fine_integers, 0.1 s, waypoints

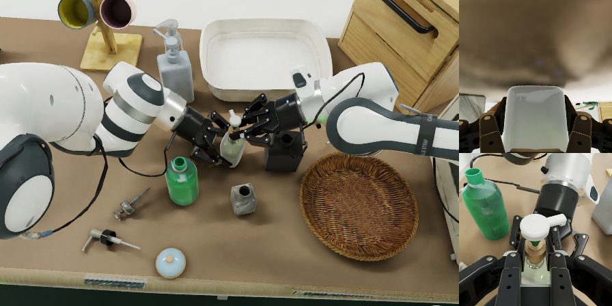R 498 -20 123, -5 84 -53, 100 6 1, 26. L 498 -17 21, -24 -81 -53, 96 -28 1, 63. Camera -3 1 851, 52 -1 -86, 4 -100 4
49753,-1962,12343,-15478,-16568,-8635,2637,49765,-1698,2125,18687,13922,-10301,6325

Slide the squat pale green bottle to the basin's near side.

49945,-1754,10343,-15450,-16530,-8696,0,49764,-1698,2125,18689,14034,-10341,2329
